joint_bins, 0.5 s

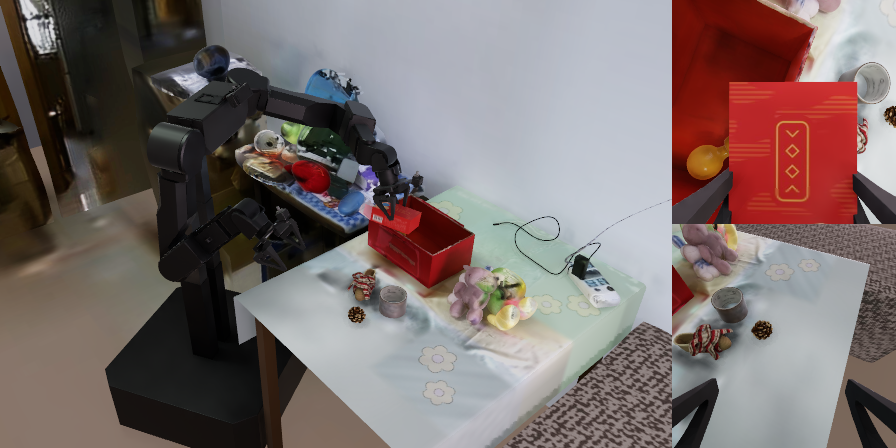R joints 4 3 -3 -137 0 -5 79, 342 -240 204, 81 -10 -58, -12 -99 0, 99. L joints 70 -24 -75 90 80 50 -65, 546 66 197, 34 -24 -91, -20 -96 18, 70. Camera 903 -1472 1230, -28 78 -56, 94 33 0

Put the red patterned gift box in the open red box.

128 128 128 128 128 128 128 253 129 154 152 79 121 189 141 175
